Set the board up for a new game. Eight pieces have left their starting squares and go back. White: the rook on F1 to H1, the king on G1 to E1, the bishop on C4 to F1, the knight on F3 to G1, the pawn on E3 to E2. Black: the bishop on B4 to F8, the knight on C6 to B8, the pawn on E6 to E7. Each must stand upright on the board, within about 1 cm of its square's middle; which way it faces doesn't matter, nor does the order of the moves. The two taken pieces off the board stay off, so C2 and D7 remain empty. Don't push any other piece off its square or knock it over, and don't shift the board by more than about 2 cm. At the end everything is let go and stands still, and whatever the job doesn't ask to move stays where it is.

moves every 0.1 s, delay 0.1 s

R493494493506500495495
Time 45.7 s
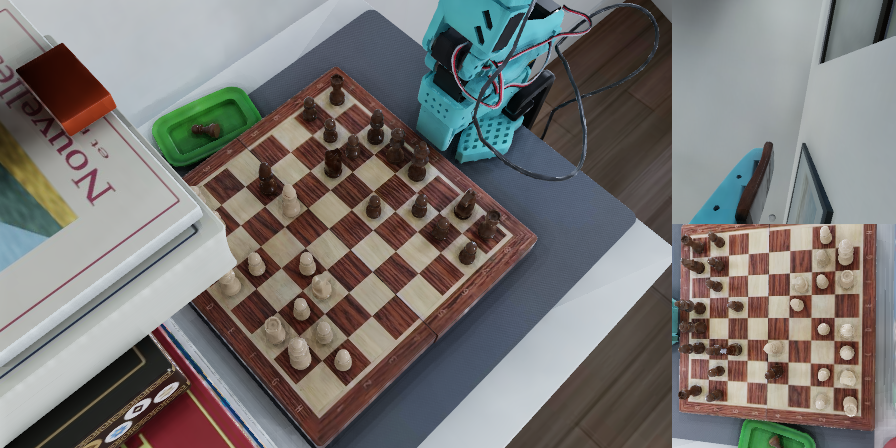C564 R536565354530408527443505582111

R486488487509498489495
R479486480513497484488
R474484474517494483491
R468487468521495479483
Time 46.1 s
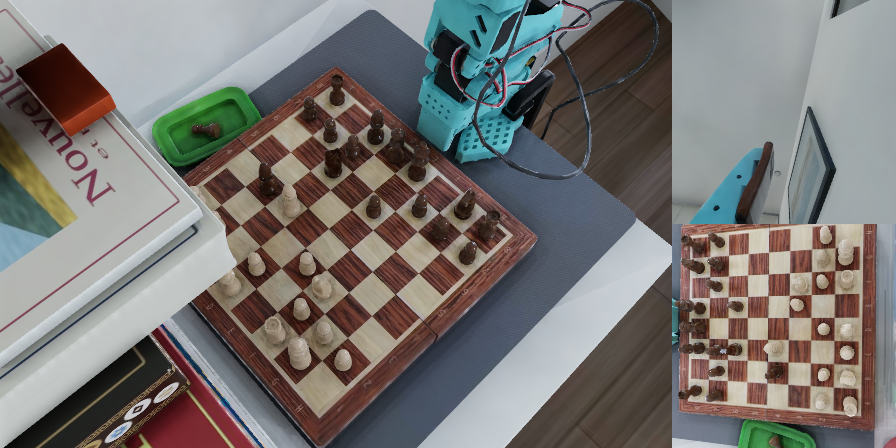C564 R528560346511401510443502582102

R463490462524495475487
R460499459526495473479
R458507455528495470485
R460519454531495468476
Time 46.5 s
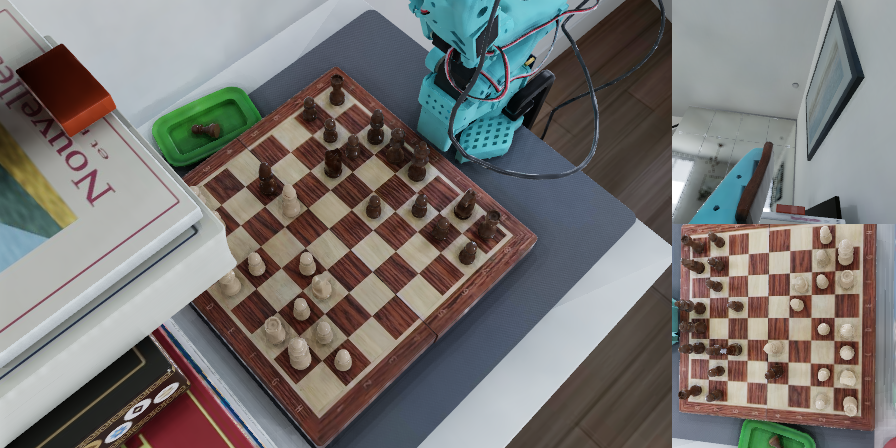C564 R511559329472409471438494578080

R463528455531494467483
R469539459532494466474
R474548463534496465482
R484554473534496466474
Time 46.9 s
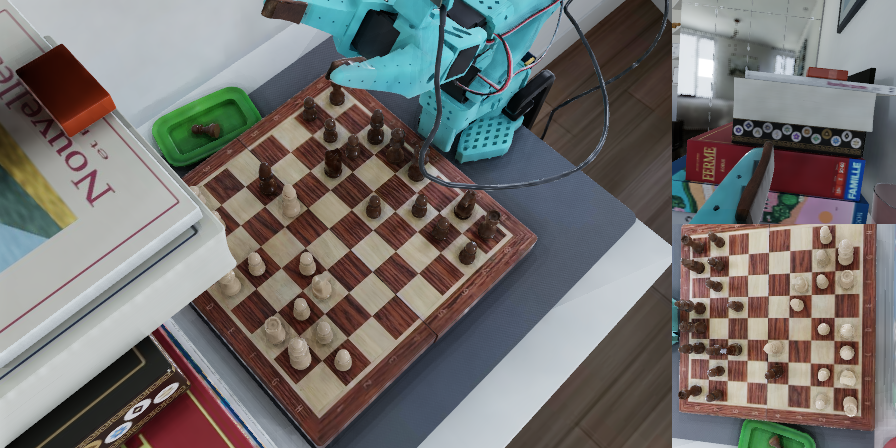C564 R495574310438460433429491570050

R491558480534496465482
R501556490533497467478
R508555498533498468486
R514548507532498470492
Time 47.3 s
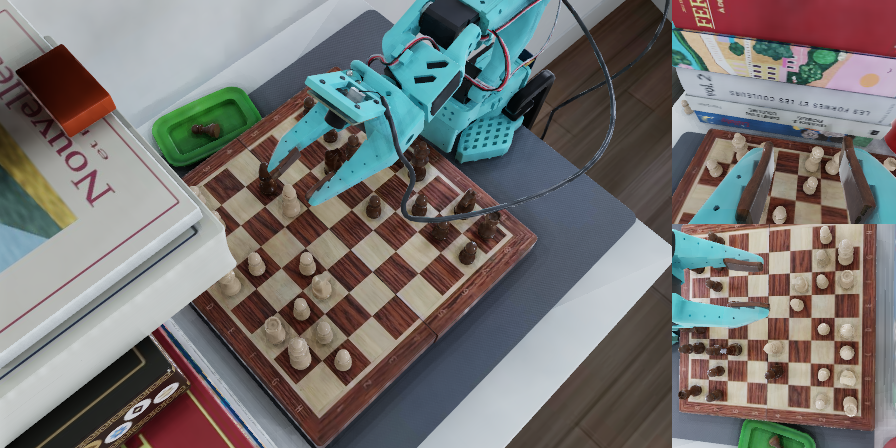C564 R492601304438533429423494564022

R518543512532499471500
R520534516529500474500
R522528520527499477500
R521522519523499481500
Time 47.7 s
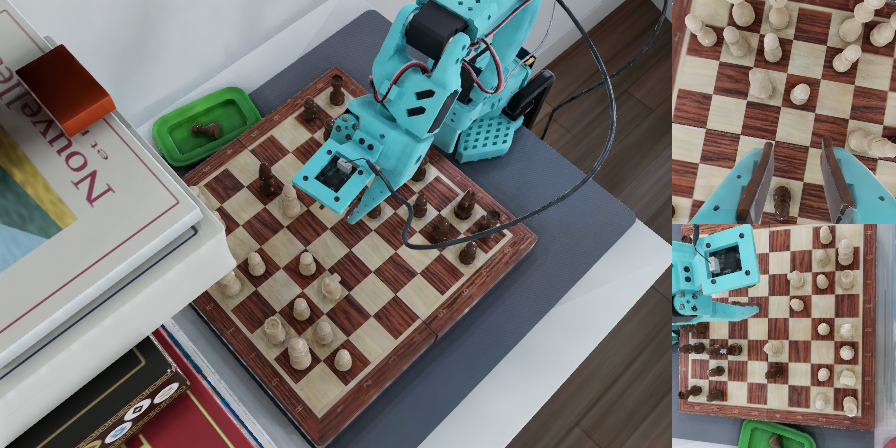C564 R500619311465583457421498561018

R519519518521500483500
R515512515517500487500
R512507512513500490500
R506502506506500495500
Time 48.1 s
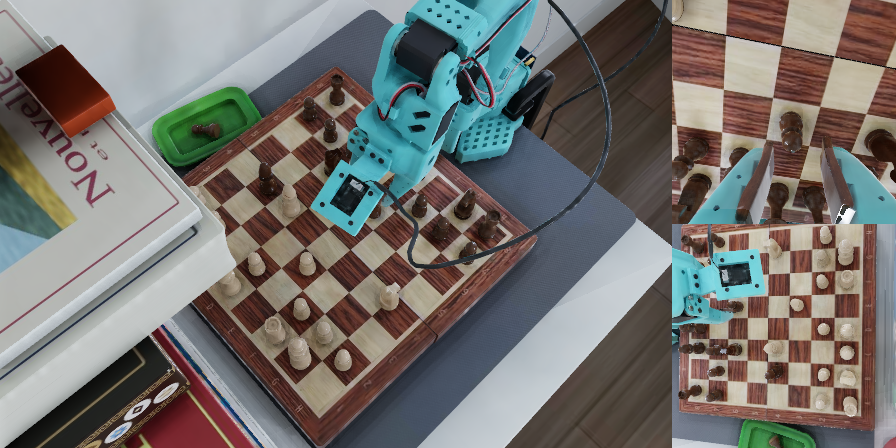C564 R508626319487598485420499560018

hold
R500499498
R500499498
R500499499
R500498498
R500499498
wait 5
